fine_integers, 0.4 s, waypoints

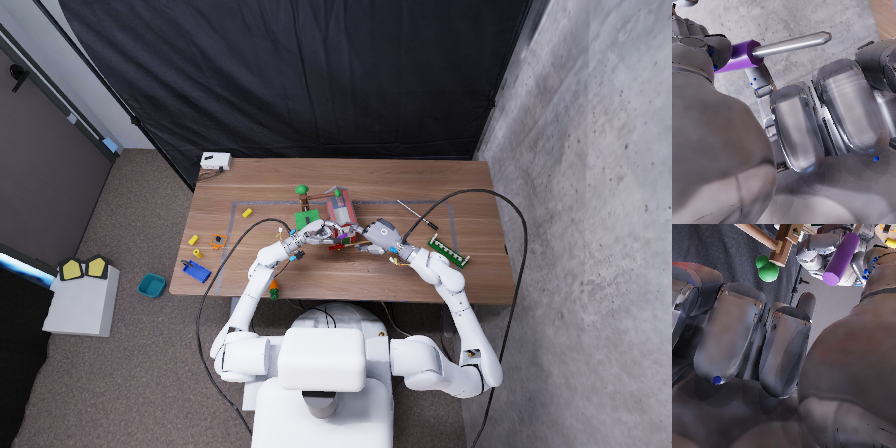R 416 -81 330, 33 54 -77, -75 -35 -56, 45, tips -61 -135 235, -58 -190 236, -28 -145 135, -6 -146 132, 13 -153 122. L 437 -26 292, -45 -89 0, 86 -43 -26, 13, tips -66 156 214, -66 177 216, -37 152 123, -16 154 122, 3 162 113. Camera -103 -32 1455, 46 2 -89, 1 -100 -2
41598,-8070,33015,-21399,11988,-288,4493,-6144,-13474,23540,-5796,-19015,23595,-2783,-14507,13527,-635,-14635,13158,1283,-15268,12247,43711,-2583,29176,14603,11956,-17262,1268,-6560,15557,21397,-6627,17723,21552,-3660,15170,12324,-1584,15424,12158,326,16175,11344

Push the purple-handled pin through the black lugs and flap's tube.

41226,-6914,33803,-23234,11327,-5806,4724,-6144,-13475,23540,-5786,-18991,23592,-2784,-14510,13524,-635,-14635,13158,1283,-15268,12247,43731,-2595,29155,14599,11961,-17269,0,-6561,15554,21398,-6622,17715,21549,-3660,15170,12324,-1589,15432,12146,325,16175,11344
